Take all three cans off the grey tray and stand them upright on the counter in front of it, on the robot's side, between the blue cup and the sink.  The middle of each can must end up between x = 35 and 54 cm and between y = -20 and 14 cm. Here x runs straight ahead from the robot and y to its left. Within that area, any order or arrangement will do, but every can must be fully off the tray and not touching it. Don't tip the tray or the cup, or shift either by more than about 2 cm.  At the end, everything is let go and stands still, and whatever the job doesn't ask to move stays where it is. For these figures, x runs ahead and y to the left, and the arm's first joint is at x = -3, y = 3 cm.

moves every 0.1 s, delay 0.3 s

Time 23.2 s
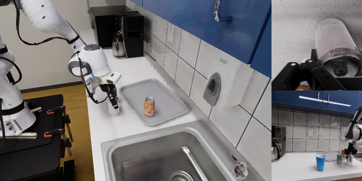C535 R472656437522597507472499596058e378513425

R519499503500500496490
R518499503500501496490
R518499503500501496490
R516499503
R513499503
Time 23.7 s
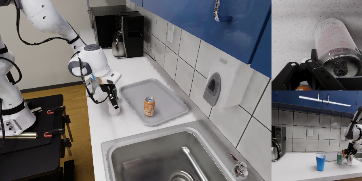C535 R473656437523597507472499596058e379514425

R509499502
R505499501
hold
hold
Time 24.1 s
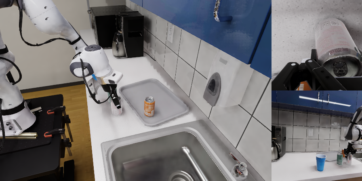C535 R476656438525596507472500596058e381514426

R498499500
R498499500
R498499500
R498499500
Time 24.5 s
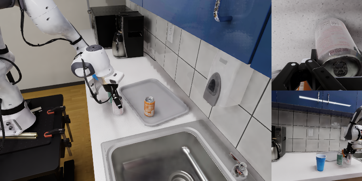C535 R478656438526596507473500596058e381515426

R498499500
R498499500
R498499500
R498499500
R498499500500499501529
R498498500500499501529
R498498500500499501529
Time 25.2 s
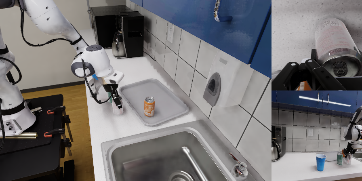C535 R478656438526596507473500596058e381515426

R498498500500499501521
R498485500500500501512
R498472500
R501454499
